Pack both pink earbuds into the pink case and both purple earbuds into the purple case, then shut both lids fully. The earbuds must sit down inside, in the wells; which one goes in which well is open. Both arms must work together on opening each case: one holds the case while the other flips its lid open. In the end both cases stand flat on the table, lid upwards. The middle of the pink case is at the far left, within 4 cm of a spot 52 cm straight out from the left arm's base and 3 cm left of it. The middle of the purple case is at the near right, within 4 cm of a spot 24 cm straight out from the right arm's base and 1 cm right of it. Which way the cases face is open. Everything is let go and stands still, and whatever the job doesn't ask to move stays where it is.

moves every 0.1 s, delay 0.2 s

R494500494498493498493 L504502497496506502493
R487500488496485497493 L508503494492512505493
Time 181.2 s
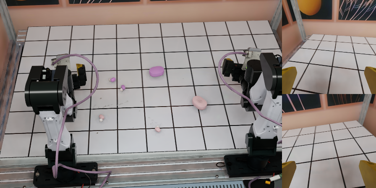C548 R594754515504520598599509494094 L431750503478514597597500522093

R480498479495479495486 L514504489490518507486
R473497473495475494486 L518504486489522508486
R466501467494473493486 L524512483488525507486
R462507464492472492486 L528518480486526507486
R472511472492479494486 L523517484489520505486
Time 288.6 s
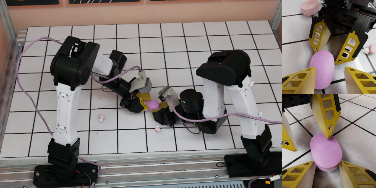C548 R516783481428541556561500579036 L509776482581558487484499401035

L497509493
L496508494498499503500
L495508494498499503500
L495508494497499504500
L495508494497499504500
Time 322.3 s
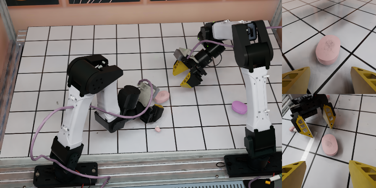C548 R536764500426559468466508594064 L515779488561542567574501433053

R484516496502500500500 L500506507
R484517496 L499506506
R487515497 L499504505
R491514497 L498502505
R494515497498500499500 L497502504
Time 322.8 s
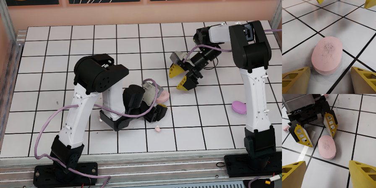C548 R533767500425559470466505594064 L518782491561542567574501433053

R496516495497500499500 L497503504
R496515495497500499500 L497503503
R496512495 L496503503
R495510496498500499500 L496503502
R496510495 L496503502
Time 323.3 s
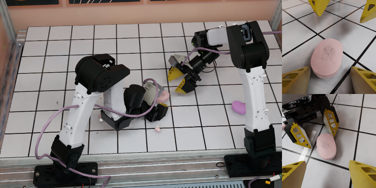C548 R532771500426559469466507594064 L519782491561541567574501433053

R496509495 L496503502
R496506496 L496503502
R495505496 L496503501
R495506496 L497503500
R496505496 L498503499
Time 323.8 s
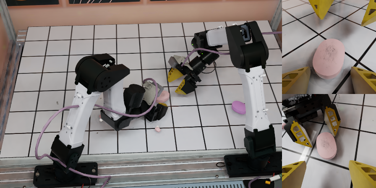C548 R532772500426559468466508594064 L518782492561541568574501433053

R498505497 L499503499
R500503499 L499503499
L499502499
L499502499
L499503499
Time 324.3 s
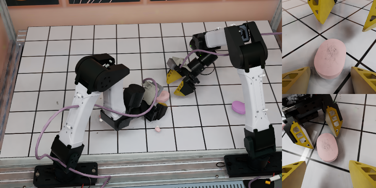C548 R531773499426559468466508594064 L518782492561541568574501433053

L499503499
L499502499
L499502499
L499502499
L499502499
L499502499
L499502499
L499502499
L499502499
L499502499
L499502499
L499502499
L499502499
L499502499
L498501499
L498499499
L498499499499500500493
L498499499499500500493
L498499499499499500486
L497499500500499500486
L497499500500499500486
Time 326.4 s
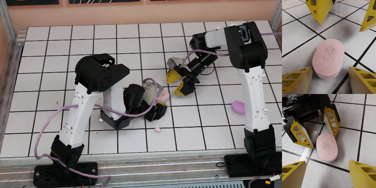C548 R531773499426559468466508594064 L519782492562541567573501432042

L497499500500499500489
L497499500500499500490
L497499500500499500493
L497499500
R493507497 L497499500
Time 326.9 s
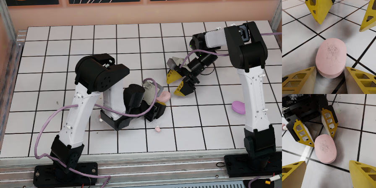C548 R531773499426559468466508594064 L519782492562541567573501432036

R487513495 L498499500
R483517494
R481515497
R483511501503500502500
R488506505504500502500
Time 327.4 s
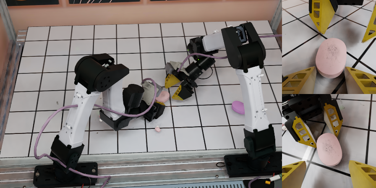C548 R529777496427559466465511593064 L518782492561541567574501432036

R490505507503500502500
R491505508503500502500
R491505508503500502500
R489501511503500502500
R488498513504500502500
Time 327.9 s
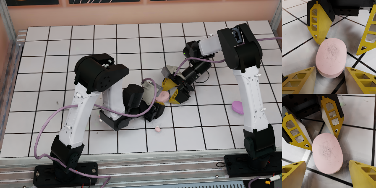C548 R527781495427559466465512593064 L518782492561541567574501433036

R488498515504500501500
R490498512504500501500
R492498510504500501500
R493498508503500500500
R493498508503500500500
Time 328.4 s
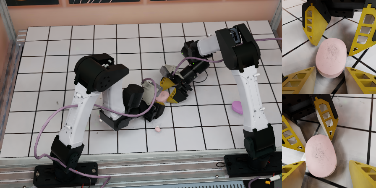C548 R525781497426558466465511593064 L518782492561542567574501433036

R494498508503500500500
R494498508503500500500
R495498507503500500500
R496498505503500500500
R497498505503500500500
R498498504503500501500 L502500499
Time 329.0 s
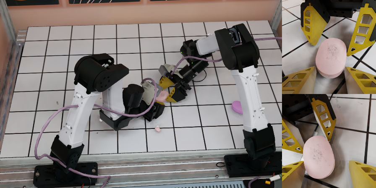C548 R524781498426559466466511593064 L518782492560542568575501433036

R499498504503500501500 L502500499
R499498504 L502500499
R499498503 L502500499
R499498503 L502500499
R500498502 L502500499
R500498502 L502500499
R500498502 L502500499
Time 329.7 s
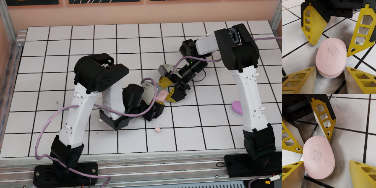C548 R524781498427559466466510593064 L517782492560542569575501434036

R500498502 L502500499
R500498501 L502500499
R500498502 L502499499
R500498501 L502500499
R500499501 L502499499
L502500499
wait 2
R499497502
R499495503
R499492503
R499489503
R498486504
R498482505
R498480505
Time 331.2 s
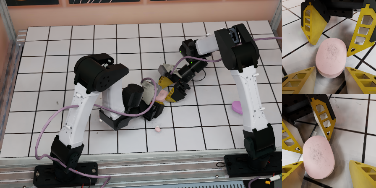C548 R523781499426559467466509593064 L517782493559542569575501434036

R497479505 L502499499
R496479506 L503500498
R495479509 L503500498
R493479511 L502499499
R493482512 L503500498
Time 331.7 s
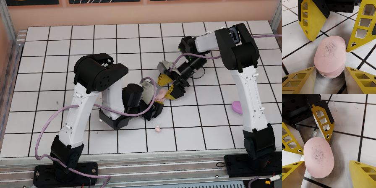C548 R523778500427559466465510593064 L516782493559541569576501435036

R494487509 L503500498
R496492506 L502499499
R499498499495500498500 L498499503
R498499498493500497500 L496500505500497501490
R498499498493500498500 L496500504500497501490
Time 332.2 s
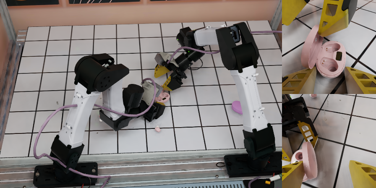C548 R520773506425560471465503594064 L518782491562541567573500432036

R497502499493500499500 L497500503
R497504500492500499500
R498506499492500499500
R499507497492500499500
R499507495493500499500
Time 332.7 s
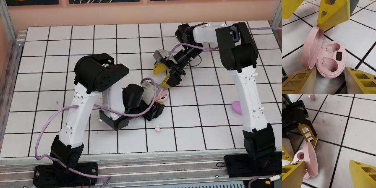C548 R519771508426561470465504594064 L517782493559541569576501434036

R500507495494501500500
R500507496494501500500
R500507495494500500500
R500507495494500500500
R500506496494500500500
R500505496496500500500
R500504498
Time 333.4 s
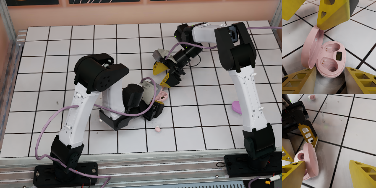C548 R518771507426560469465506593064 L517782493559541569576500435036

R501503499
R501502499
R501502499
R501502499
R501502499
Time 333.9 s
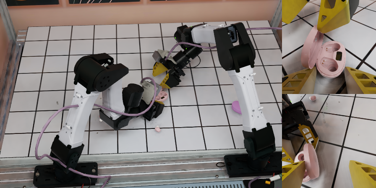C548 R518772507426559467465508593064 L517782493559542569576500435036

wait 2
R501492499
R502483498501500500500
R508473500501502500500 L500500499501500500514
R514463502501504500500 L500500499501500500511
R513464501501503500500 L496498496500500500507
R511465500501503500500 L490496494
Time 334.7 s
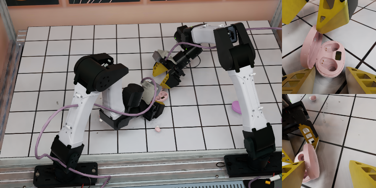C548 R518772507426559467465508593064 L517782492560542568575500433042

R509470499 L485495491
R506473497 L482493490500497501500
R506474496 L485490493501496500500
R506474497 L487487497502496499500
R505477498 L491477501505495496500
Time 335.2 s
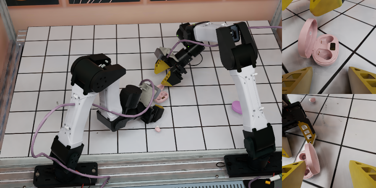C548 R520769508425559469466508594064 L516782488562545565572500431046

R505485498 L492466504508495493500
R503494499 L490468505503495498493
L486475506497495505493
R500502499 L479485504490495511495
R500502500 L475495504486495515500
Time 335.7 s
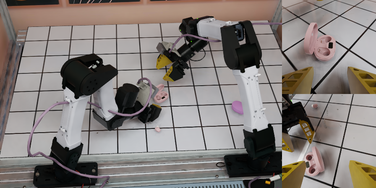C548 R521762507425559470468507594064 L514777485562546564572500430042

R500502501 L469501504484495518500
R499502501 L465505501483495519500
R500502501 L462506498482495520500
R500502501 L461504498483496520500
R500502501 L459502498483496520500
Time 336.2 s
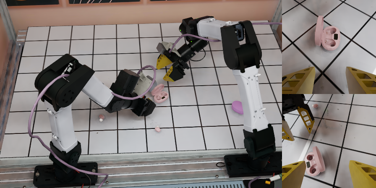C548 R521762507425559470468507594064 L506774483550570551571500430039

R500502501 L459500497484496519500
R499501495506497495493 L458499496484497519500
R498501489511494490493 L458498495484497519500
R497500481516492485486 L457497495484497520500
R494498474519490484486 L457499495484498520500
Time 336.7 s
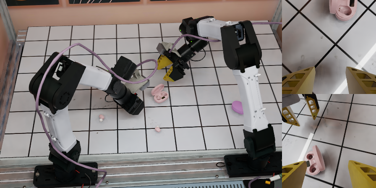C548 R522763507427561470468507594060 L494775480533588533572500430039

R492500469521489483486 L456503494483498522500
R493504471521489483491 L455508493481498523500
R495509471521490482495 L455509492481498525500
R495510471521491482500 L455507493482498525500
R495511469521492482500 L456505493482498526500
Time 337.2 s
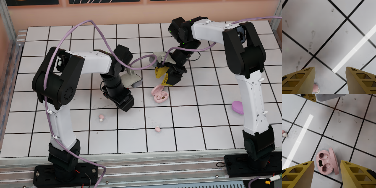C548 R520761495445580476456497590039 L484772478516598513571497429039

R494510469522493482500 L457505494482498526500
R494510470522493483500 L459504494481498526500
R494511471522493483500 L461504493481499526500
R495511472522494482500 L466508493484499522500
R495512473522494482500 L471512492488499518500
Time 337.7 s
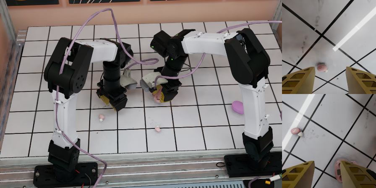C548 R518764478468594487441491580038 L475773476494599490571497429039

R496511475522494482500 L474513493491499514500
R498511477522494483500 L478511496494499512500
R500511480522495482500 L480508500496499510500
R504513483520496481500 L481506501498499510500
R508513490515498484500 L482505502498499509500
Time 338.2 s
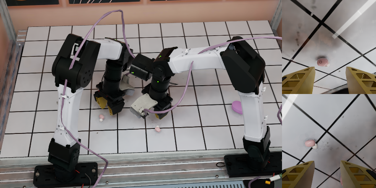C548 R513767464489599507428487569038 L472775473484596477571495429039

R508516494514498483500 L482505502498499509500
R506514497514497484500 L482505502498499509500
R503512495513496484500 L482505502499499509500
R503510496510496488500 L485503502499499508500
R505510501507498490500 L490501502500499505500
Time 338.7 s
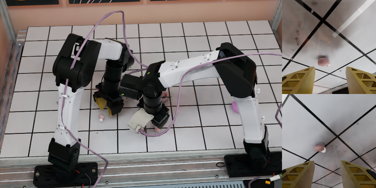C548 R513770457506597523422490562038 L469777473480595475571497430039

R507511504505499492500 L494500501500499503500
R506514503504500492500 L497500501
R505514502503499493500
R505514501503499493500
R505513501503499493500
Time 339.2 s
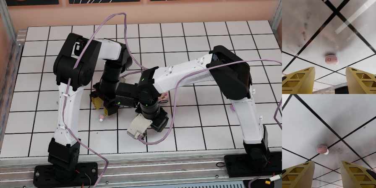C548 R514772456510596526421492561038 L467777473476594475571500430039

R504512501503499494500
R504511501503499494500
R503509501503499495500
R503508501503499495500
R503508501503499495500
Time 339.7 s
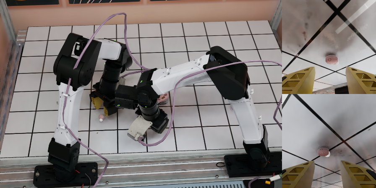C548 R514773456512596526421494561038 L467777473476594475571500430039

R503508501503499495500
R503507501502499496500
R501503500502499497500
hold
hold
hold
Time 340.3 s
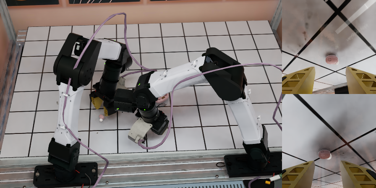C548 R515775457516595528420496560038 L467777473476594475571500430039

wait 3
R503505501499500499500
R505509502499501497500
R507512503499501497500
R507513504498501496500
R506511504499501497500
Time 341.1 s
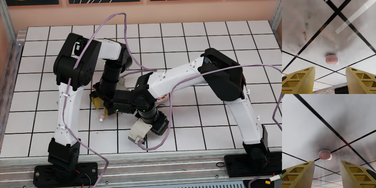C548 R515776457518594529420497560038 L467777473476594475571500430039

R505511503499501497500
R504509504
R504508504499501498500
R503508505
R503507505
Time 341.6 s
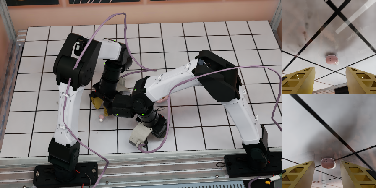C548 R517780456522593528420501560038 L467777473476594475571500430039

R502505505
R501503505
R501503505
R501503505
R501503505
R501503504
R500503503
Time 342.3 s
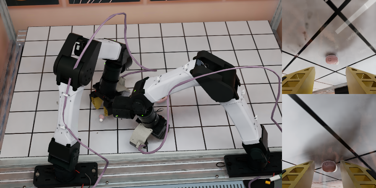C548 R517781456524593527420503560038 L467777473476594475571500430039

R500502501
R501502499
R502502499
R502502499
R502501499
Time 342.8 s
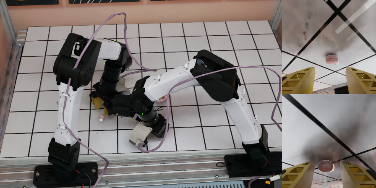C548 R517782458523593527421501561038 L467777473476594475571500430039

hold
hold
hold
R501500500499501499500
R502500501
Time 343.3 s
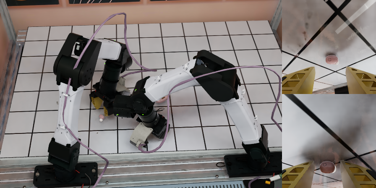C548 R517782458523593527421502561038 L467777473476594475571500430039

R502500501499501499493
R501499500499501499493
R500499499499501499486
R500499499499500499486
R500499499499500499487
R500499499499500499492
R500499499499500499493
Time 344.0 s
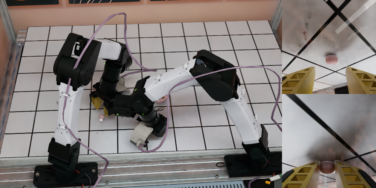C548 R518782458524593527421502562022 L467777473476594475571500430039

R500499499499500500493
hold
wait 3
R497489500501500503490
R493479501502500507490
R492475502502500508490
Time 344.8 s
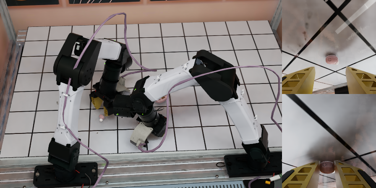C548 R518782458524593527421503561022 L467777473476594475571500430039

R490470502503500510490
R491472502503500509490
R493477502503500508490
R494482502502500506490
R495485502502500505490
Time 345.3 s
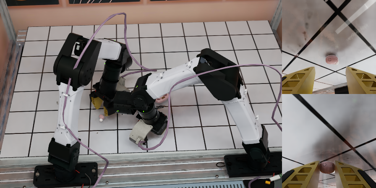C548 R517779458521594527421500562022 L467777473476594475571500430039

R495485502502500505490
R495485502502500505490
R495486502502500505490
R496490501501500503490
R498496500
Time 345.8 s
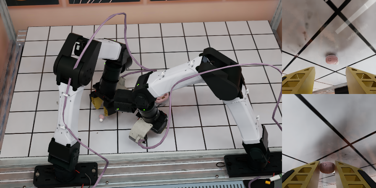C548 R516777458518594528421497562022 L467777473476594475571500430039

hold
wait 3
R499501502502506506490
R500501503503512511490
R500501505504517516490
R499500507504521520490
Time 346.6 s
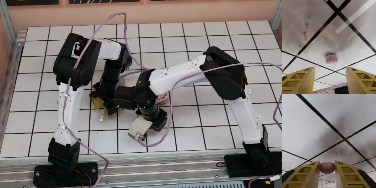C548 R515775458516595528422494562022 L467777473476594475571500430039

R495501509504523522490
R493502509504523523490
R492502510504523523490
R492502510504523524490
R491501511504524525490
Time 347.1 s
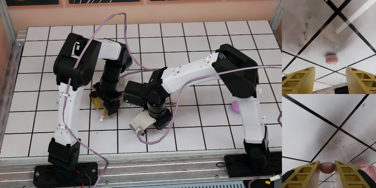C548 R518774460505595531440478577022 L467777473476594475571500430039

R491500512505524525490
R490499513505524525490
R490498514505524526490
R490498516505524526490
R490497517506524526490
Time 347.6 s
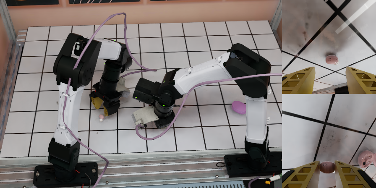C548 R519774462493593535466465587022 L467777473476594475571500430039

R490495518507524526490
R490494519507524526490
R491493521508525526490
R491492522508525527490
R492491522508525527490
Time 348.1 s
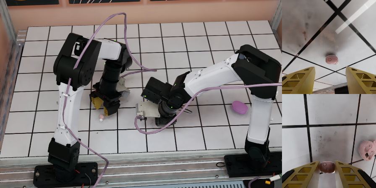C548 R520775466481589542501457590022 L467777473476594475571500430039

R492490523508526527490
R492489524509526527490
R493488524509526528490
R494488524509526528490
R495486524509526528490
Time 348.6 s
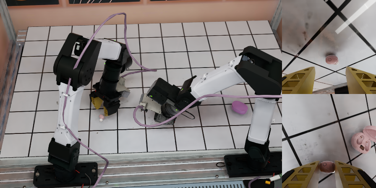C548 R520775469475582551530456585022 L467777473476594475571500430039

R494485524510526529490
R495485524510526529490
R496485523510526528490
R497485523509526528490
R498487523509526528490
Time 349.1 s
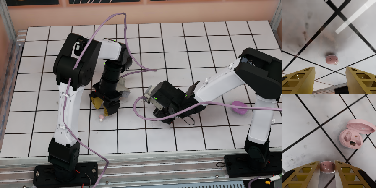C548 R520774474472573563559462571022 L467777473476594475571500430039

R500491521508526527490
R502494520508526526490
R503497519508526525490
R504497518508526525490
R504496517508526526490
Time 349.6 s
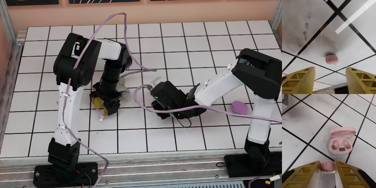C548 R519771480473561574583476550022 L467777473476594475571500430039

R505496516508526526490
R505496516508526526490
R505495515508526526490
R503494515509526526490
R500491514509525527490
